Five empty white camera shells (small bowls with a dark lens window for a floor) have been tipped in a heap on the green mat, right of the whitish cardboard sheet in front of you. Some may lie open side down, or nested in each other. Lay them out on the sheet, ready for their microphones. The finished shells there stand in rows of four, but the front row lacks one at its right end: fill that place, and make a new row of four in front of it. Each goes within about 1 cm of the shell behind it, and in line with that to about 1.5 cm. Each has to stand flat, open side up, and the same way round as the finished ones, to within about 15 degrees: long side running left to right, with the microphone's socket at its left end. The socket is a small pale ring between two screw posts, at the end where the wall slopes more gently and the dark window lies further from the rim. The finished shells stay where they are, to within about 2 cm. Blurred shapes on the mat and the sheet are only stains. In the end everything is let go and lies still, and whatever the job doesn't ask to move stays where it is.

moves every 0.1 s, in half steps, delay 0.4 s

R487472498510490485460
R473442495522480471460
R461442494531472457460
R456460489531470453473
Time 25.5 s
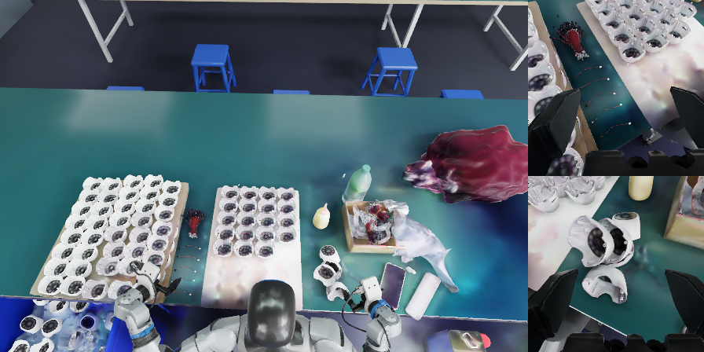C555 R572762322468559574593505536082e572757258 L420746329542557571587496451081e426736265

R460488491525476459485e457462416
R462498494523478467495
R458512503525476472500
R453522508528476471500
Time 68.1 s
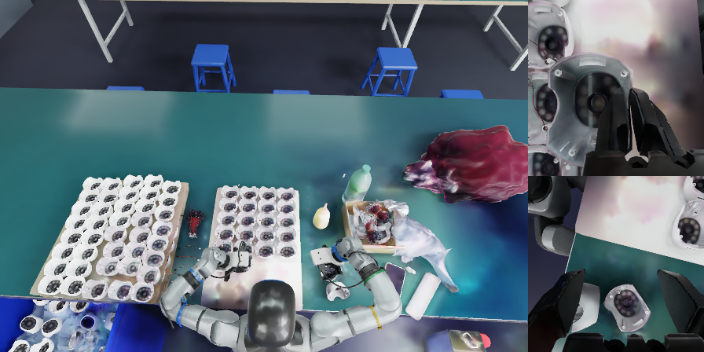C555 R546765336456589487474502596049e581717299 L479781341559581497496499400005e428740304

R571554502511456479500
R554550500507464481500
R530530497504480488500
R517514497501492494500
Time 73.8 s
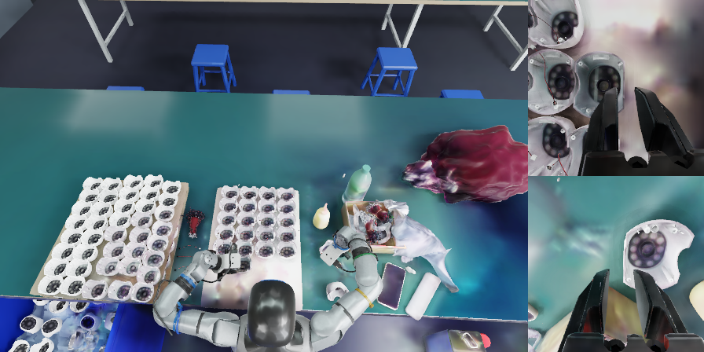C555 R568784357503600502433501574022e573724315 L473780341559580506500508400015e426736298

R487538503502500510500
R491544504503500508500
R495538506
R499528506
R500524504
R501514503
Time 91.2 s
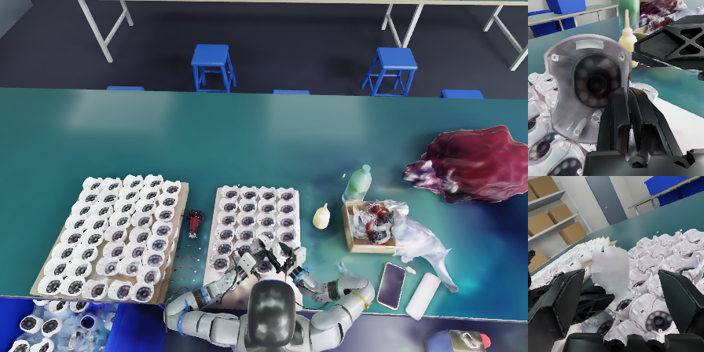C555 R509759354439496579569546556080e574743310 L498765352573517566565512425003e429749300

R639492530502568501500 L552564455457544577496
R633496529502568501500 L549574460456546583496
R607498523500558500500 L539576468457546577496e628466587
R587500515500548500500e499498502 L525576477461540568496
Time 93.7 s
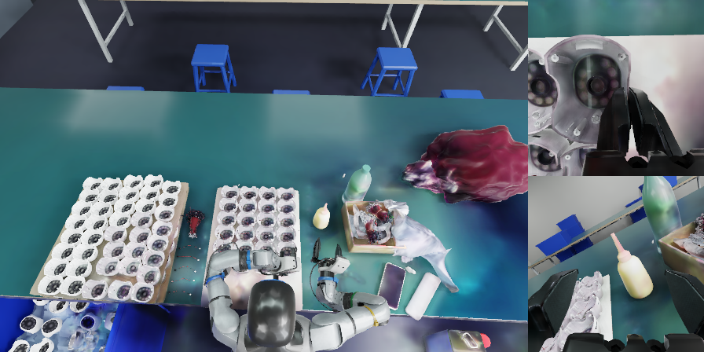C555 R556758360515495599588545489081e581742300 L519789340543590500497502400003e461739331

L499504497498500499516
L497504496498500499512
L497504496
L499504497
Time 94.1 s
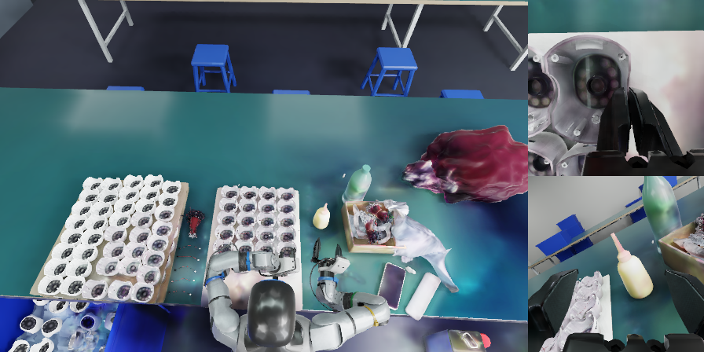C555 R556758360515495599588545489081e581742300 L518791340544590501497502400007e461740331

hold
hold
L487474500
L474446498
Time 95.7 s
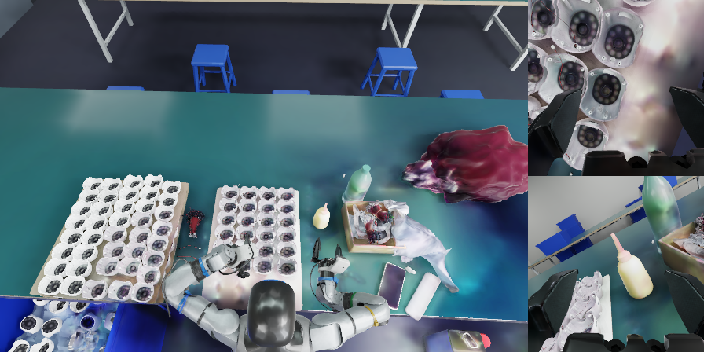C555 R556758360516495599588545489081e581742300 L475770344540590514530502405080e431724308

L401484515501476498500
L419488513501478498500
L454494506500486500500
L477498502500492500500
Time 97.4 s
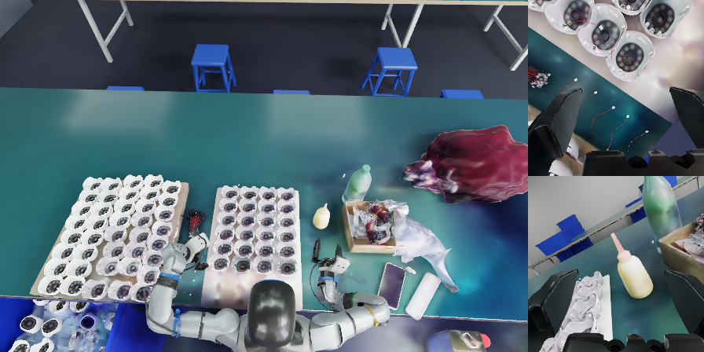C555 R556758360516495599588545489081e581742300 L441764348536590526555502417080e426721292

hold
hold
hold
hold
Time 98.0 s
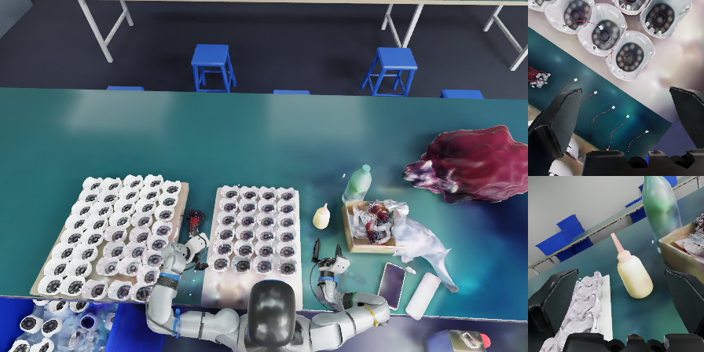C555 R556758360516495599588545489081e581742300 L441764348536590526555502417080e426721292

done
